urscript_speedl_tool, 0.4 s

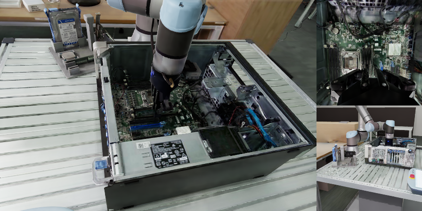R 65 444 388, 0 100 0, 25 0 -97, 19. Camera 489, 11 73 67, 99 -15 0

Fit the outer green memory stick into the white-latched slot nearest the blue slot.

speedl(in_tool([-0.001, 0.002, -0.031, 0.00, 0.00, 0.00]), a=5)
rq_move(197)
